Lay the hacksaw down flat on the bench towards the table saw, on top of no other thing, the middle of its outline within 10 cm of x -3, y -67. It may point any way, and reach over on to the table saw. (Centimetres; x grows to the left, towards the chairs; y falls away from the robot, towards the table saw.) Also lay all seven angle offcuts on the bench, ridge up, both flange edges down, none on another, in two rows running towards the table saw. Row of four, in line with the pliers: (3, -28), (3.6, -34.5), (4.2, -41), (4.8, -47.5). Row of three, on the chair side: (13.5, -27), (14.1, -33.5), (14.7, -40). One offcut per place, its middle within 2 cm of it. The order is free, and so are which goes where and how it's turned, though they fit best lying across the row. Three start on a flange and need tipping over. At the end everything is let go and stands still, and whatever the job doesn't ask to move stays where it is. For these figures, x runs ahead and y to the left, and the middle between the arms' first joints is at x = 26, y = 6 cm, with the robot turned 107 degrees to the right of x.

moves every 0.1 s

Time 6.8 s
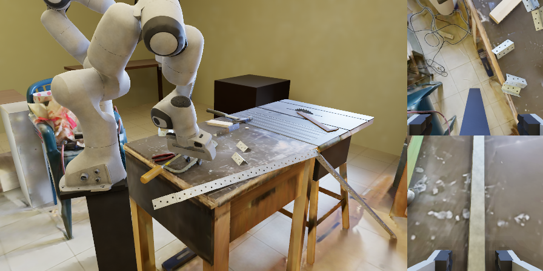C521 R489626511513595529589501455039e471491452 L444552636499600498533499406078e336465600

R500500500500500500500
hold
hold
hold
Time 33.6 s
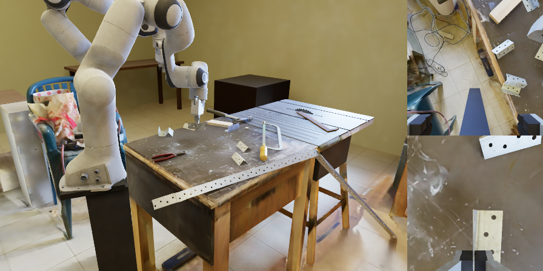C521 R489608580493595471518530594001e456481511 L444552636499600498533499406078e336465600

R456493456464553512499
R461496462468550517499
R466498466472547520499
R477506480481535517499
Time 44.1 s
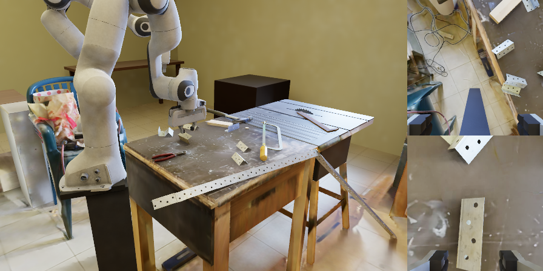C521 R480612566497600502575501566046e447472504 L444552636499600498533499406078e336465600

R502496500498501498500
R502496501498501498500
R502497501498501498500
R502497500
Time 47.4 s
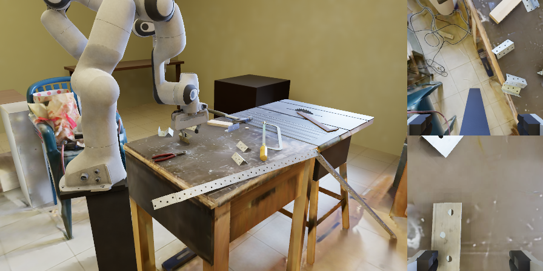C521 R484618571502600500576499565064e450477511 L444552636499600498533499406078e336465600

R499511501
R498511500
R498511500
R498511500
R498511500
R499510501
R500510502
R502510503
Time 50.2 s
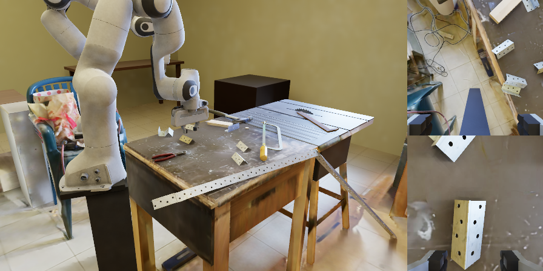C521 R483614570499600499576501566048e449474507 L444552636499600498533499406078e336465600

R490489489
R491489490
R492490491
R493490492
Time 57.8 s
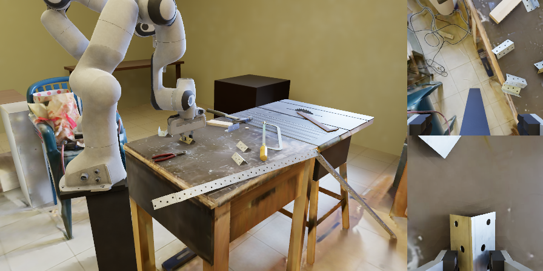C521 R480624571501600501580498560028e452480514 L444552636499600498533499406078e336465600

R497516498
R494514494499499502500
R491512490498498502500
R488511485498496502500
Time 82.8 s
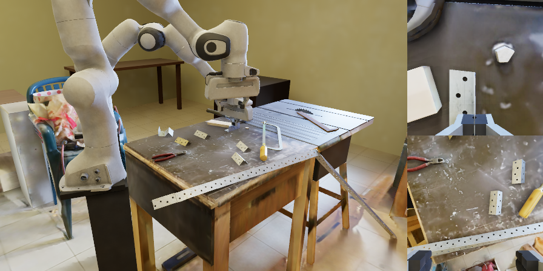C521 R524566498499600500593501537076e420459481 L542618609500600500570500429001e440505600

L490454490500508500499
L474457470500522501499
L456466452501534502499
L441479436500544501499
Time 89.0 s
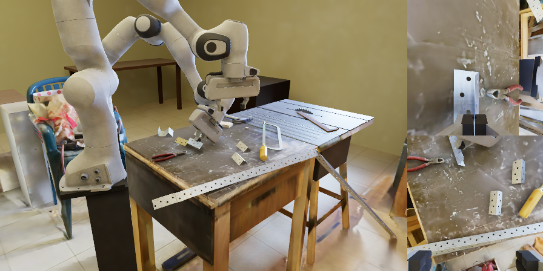C521 R524566498499600500593501537076e420459481 L492616545447572455446430452001e438500609

L511520506502500495499
L510518506503500495499
L510515506503500494499
L509512505504500494499
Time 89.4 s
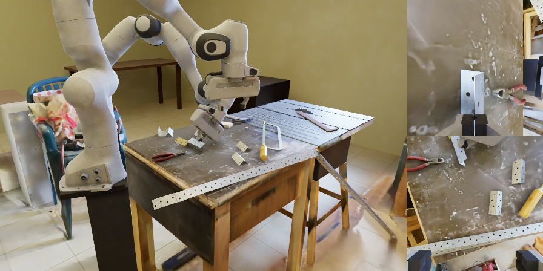C521 R524566498499600500593501537076e420459481 L494617547449574456444433451001e438500609

L508509504504500494499
L506507503504500494499
L504506501504500496499
L502505500503500496499
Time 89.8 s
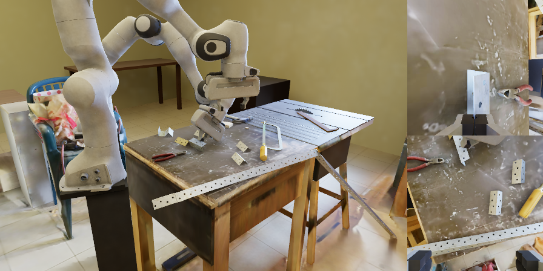C521 R524566498499600500593501537076e420459481 L495617548451576457442435450001e438500609

L501505499503500497499
L501505500502500497499
L500505500502499498499
L500505500502499498499
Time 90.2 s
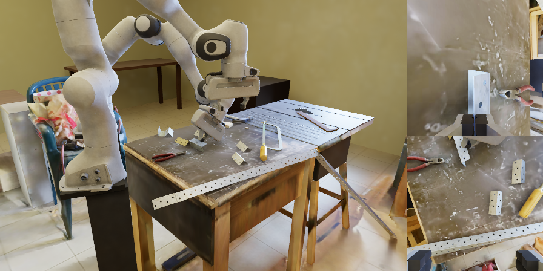C521 R524566498499600500593501537076e420459481 L496617548452577458442436450001e438500608

L499504499
L498504499
L497503499
L498501499
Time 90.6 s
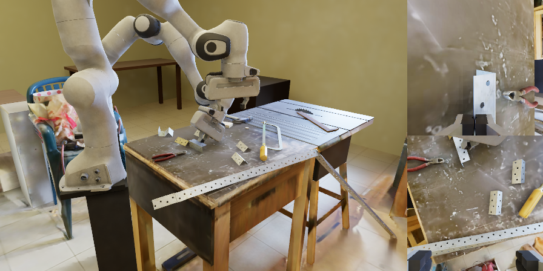C521 R524566498499600500593501537076e420459481 L496619548453578459441438449001e437500607

hold
hold
L501498500
L501498500
L501498500
L501498500
L501498500
L501498500
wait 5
L503497503501500499515
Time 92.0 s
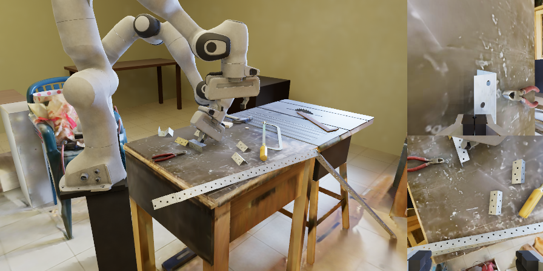C521 R524566498499600500593501537076e420459481 L496618548454579459441438448001e437500607

L507495506502500497515
L508494507504500495514
L508494507506500493500
L506495506508501491500
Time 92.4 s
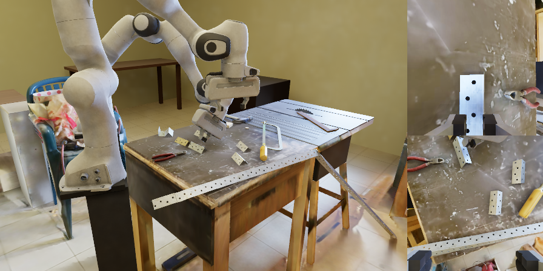C521 R524566498499600500593501537076e420459481 L498616549457581460440441446014e436498607

L503496505510502490500
L500495503511502489500
L498492502512502489500
L497489502514502486500
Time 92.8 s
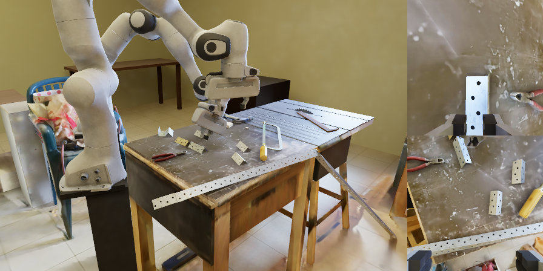C521 R524566498499600500593501537076e420459481 L500614550465587466435451442014e433494605

L497487503517502483500
L492489502518502481533
L488491501518502481533
L487494501514502486520
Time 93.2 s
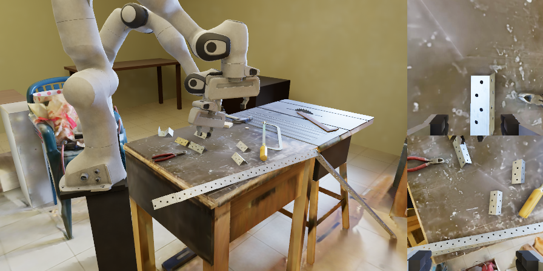C521 R524566498499600500593501537076e420459481 L499611550480596481428472436049e427487599

L486497501512502488500
L488499503510502490500
L489501503510502489500
L489502502510502489500
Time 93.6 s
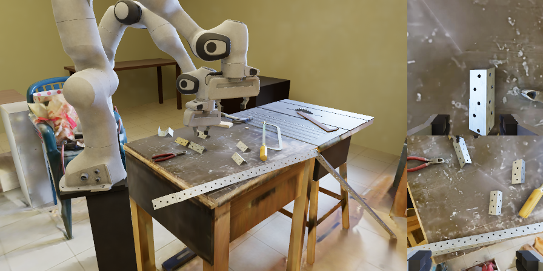C521 R524566498499600500593501537076e420459481 L497611550488599489426484434046e423483596

L490502500508502492500
L491501499508502492500
L493500500508502491500
L496500500506502492500
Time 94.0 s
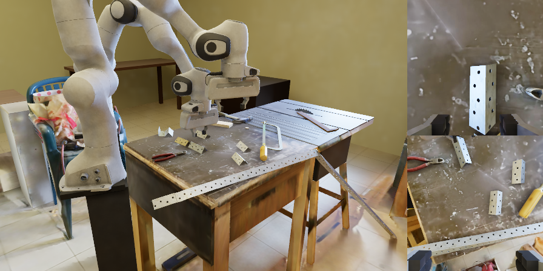C521 R524566498499600500593501537076e420459481 L495611550496600496426494433046e420481593

L496500500504502495500
L497500500503502497500
L498500501502502497500
L499500501502502497500
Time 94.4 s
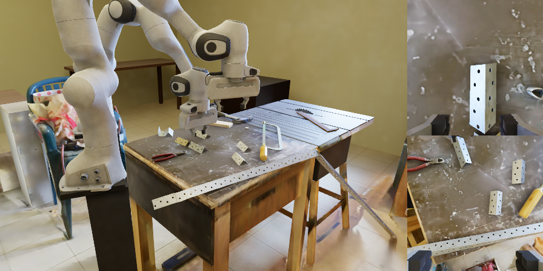C521 R524566498499600500593501537076e420459481 L494611550499600498425498433046e419481591

L498501500502502498500
L497501499
L498500498
hold
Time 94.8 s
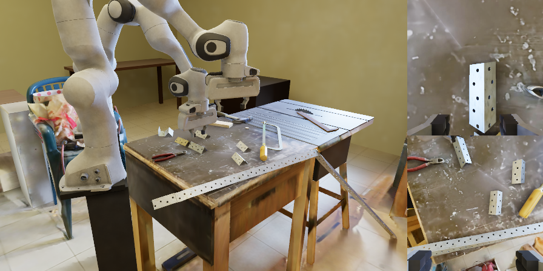C521 R524566498499600500593501537076e420459481 L493611550500600499424499434046e419481591

hold
hold
hold
hold
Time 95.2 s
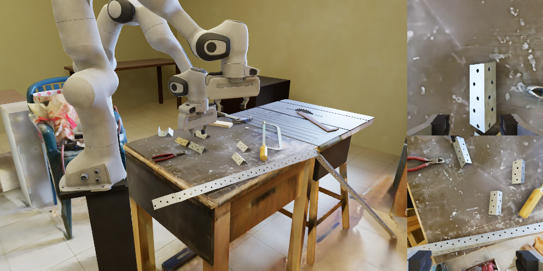C521 R524566498499600500593501537076e420459481 L494611550500600500424500435046e419480591

hold
hold
L498498506500499500532
L496495511500497500532
R499500501 L489485532500492500519
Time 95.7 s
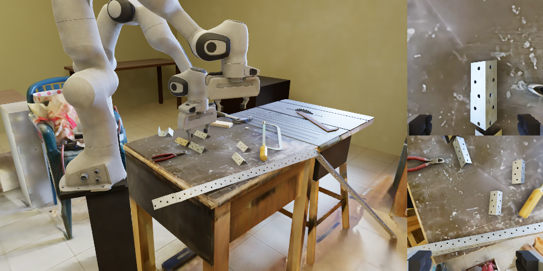C521 R524566498499600500593501537076e420459481 L493611552500600500425500433079e418479592

R499500502 L482475551500488500500
R487500515500502500480 L475465569499485500500
R475500529500503500480 L470458579498482500500
R456500549500505500490 L466455582498481500500
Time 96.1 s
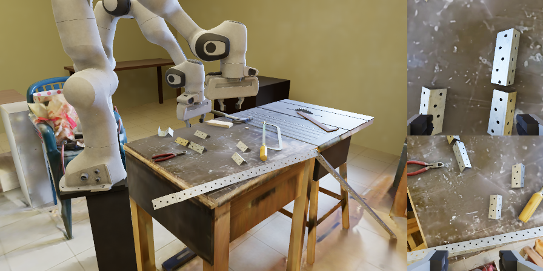C521 R523567502498600501593501537050e419459482 L489603571501600502436502424076e409472598

R439499563499508499510 L464454580497480500500
R427496570498509498500 L463455578497481500500
R422493569497510497500 L463456576497481501500
R421494565496510496500 L464457575497482501500
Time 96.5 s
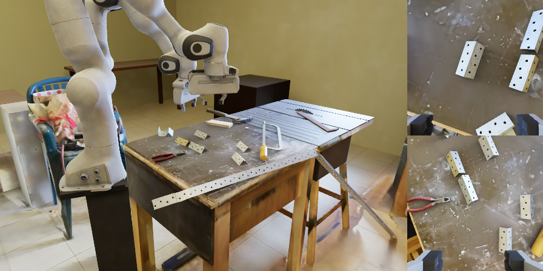C521 R508568523496600503595503532055e413459485 L481592593502600502451503413076e394463606

R423497561496510496500e447503497 L465457575497482501500
R425510559497510496500e463503498 L467457574496483501500
R427521559498511497500 L467457574496483501500
R429533561498511497500 L468457574496483500500
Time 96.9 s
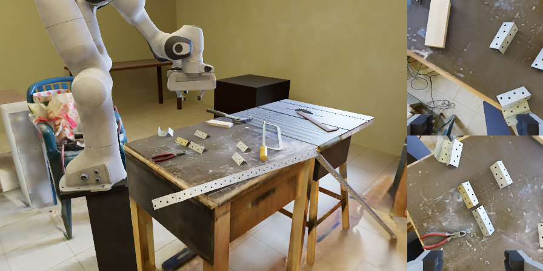C521 R484571549498600501597502523055e404459486 L471578620501600502472502404076e375459612

R432540561498511497500 L469458574497483500500
R434545565499510498500 L469458575497484500500
R436549568499510500500 L469458576498484500500
R437551569499509501500 L470458576499485500500
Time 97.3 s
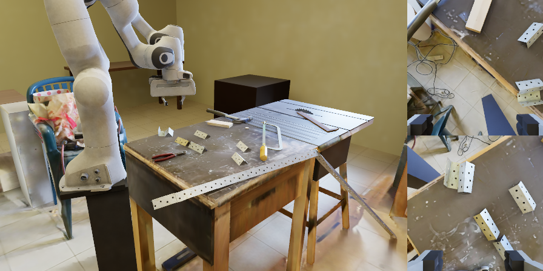C521 R463582568501600500599499514055e409460492 L462567643501600500492500400076e362459613

R439551573500509501500 L472458576500485501500
R444551571501509503500 L481464560500489501500
R448552567501508504500 L488471546500492501500
R465553548501506505500 L496482526499497501500
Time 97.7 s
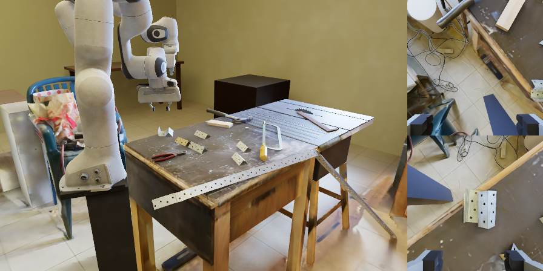C521 R447592586503600500600497508055e428464501 L455559660502600500506500400076e355459612

R481554530500504503500 L501490513
R495548514 L502493506
R502540505 L503494505500503502500
R502525503 L503494505500503502500
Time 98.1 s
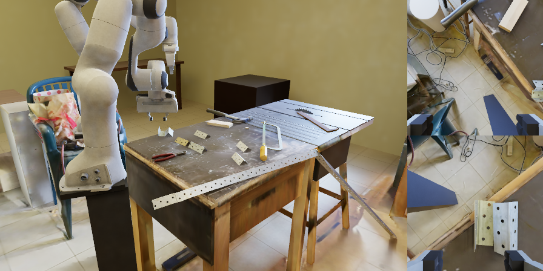C521 R442608592497600499600503504055e442473512 L454558662502600500507500400076e355459612

R502512503 L503494505500503502500
R501503503501500497500 L503495505
R501499503501500496500 L503497504
R501499502501500496500 L502500503
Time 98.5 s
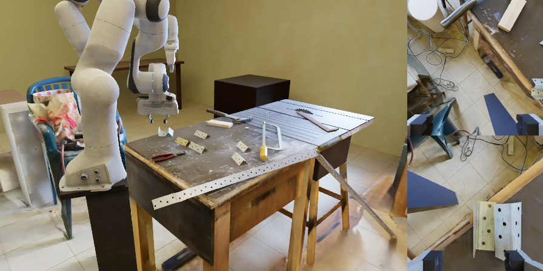C521 R442610593497600499600503504055e444475514 L454555663501600500505500400076e355459612

R501499501501500496500 L502502502
L502504501
L502504500
L502503500
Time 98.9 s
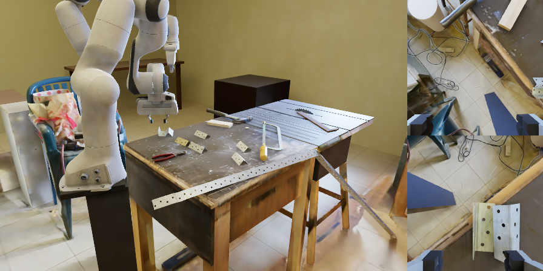C521 R442610593499600500600501504055e444475515 L455556663500600500505500400076e356459612

hold
hold
hold
hold
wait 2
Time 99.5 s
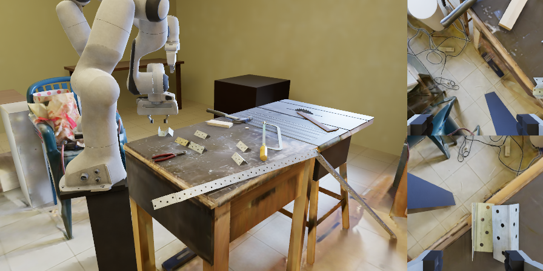C521 R442611593500600500600500504055e443475515 L455556663500600500505500400076e357459613

R498502506500500500467
R497506513500500500467
R497515513500500500482
R497525511
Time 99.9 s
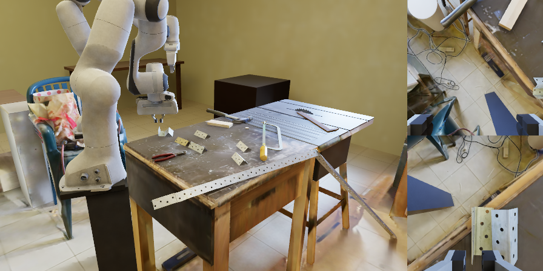C521 R442611595502600500600498504019e443476516 L455556663500600500505500400076e357459613

R498531507499500502508
R498534505499500503500
R499527505499500503500
R499519505
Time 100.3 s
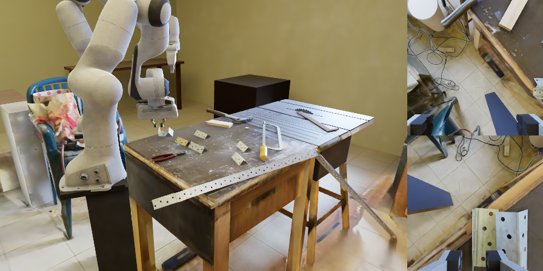C521 R442617595502600500600498505022e445479520 L455556663500600501505500400076e357459613

R499512506
R498507506
R498506505
R498506504
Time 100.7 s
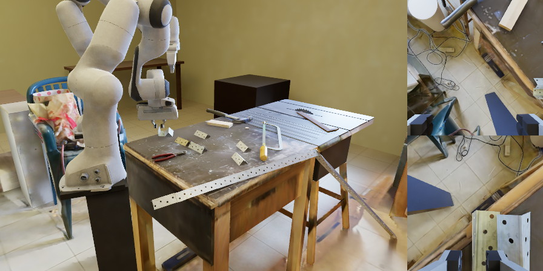C521 R442618596501600500600499505022e445481521 L455556663500600500505500400076e357459613

R499506503
R499506502
R500504502
R500502501
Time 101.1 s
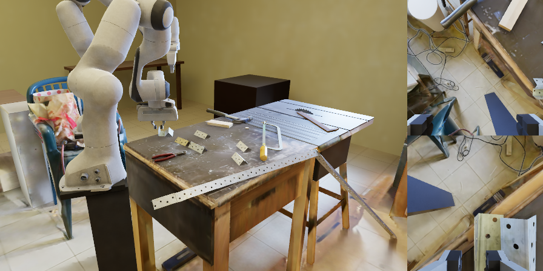C521 R441620597500600499600500504022e446482522 L455556663500600500505500400076e357459613

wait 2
R501498499
R501498499
R501498498
R501498498
R501498498
R501498498
R501498498
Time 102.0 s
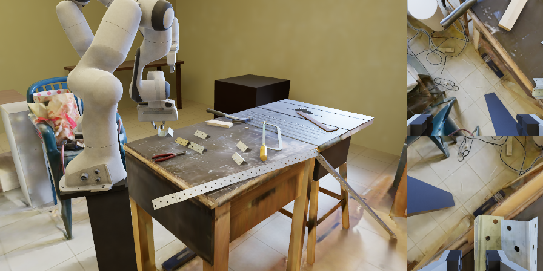C521 R441620597500600499600500504022e447482522 L455556663501600500505500400076e356459612

R501498498
R501498499
R500498499
R500498499
R500498499
R500498499
R500498499
R500498499
R500498499
R499498498
R499499498
R499500498
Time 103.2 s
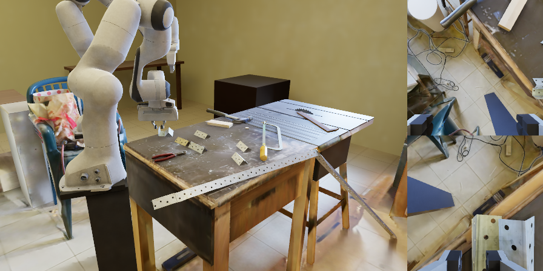C521 R442620597500600500600500504022e447482522 L455556663501600500505500400076e356459612

hold
hold
hold
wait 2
R500500500500500500479
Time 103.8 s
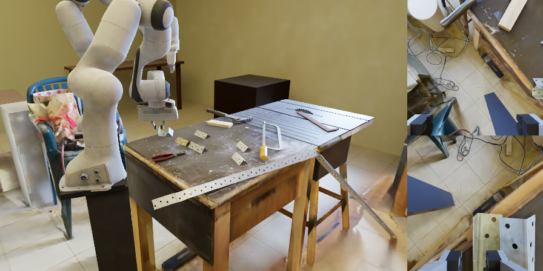C521 R442620597500600499600500504015e447482522 L455556663501600500505500400076e356459612

R500500500500500500479
R500500500500500500493
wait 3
R497499500
R495499500
R492497500
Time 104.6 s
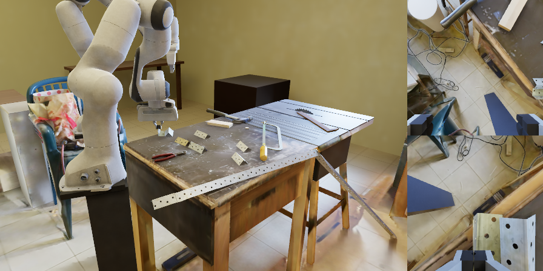C521 R441620597500600499600500505001e446482522 L455556663501600500505500400076e356459612

R490495500
R493479500
R496464499
R514459489500497500500
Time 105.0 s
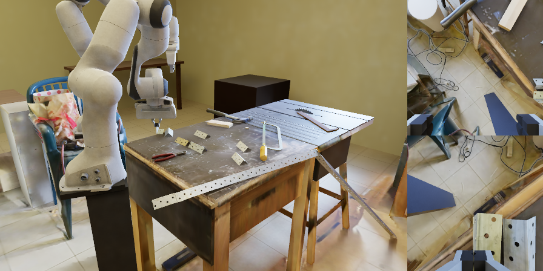C521 R439615597500600500600500506001e445479519 L455556663501600500505500400076e356459612

R530461478500492500500
R552474463499486502500
R566487453499482504500
R570496449497481512500
